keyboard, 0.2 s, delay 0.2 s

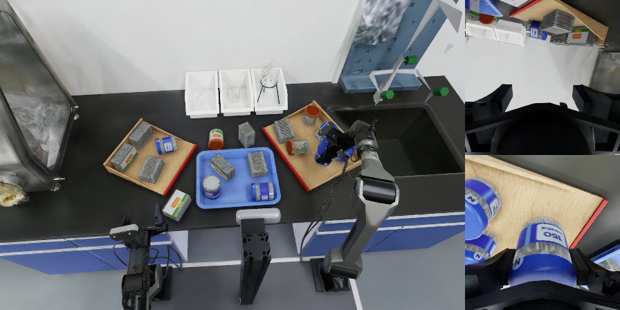R 351 908 606, -24 94 26, -70 2 -71, 69. L -293 846 344, -11 10 99, -97 18 -13, 85. Camera 1032, -1 83 55, 100 1 0

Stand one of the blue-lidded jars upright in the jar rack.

R> d5 r11 w8 i1 e7 x15
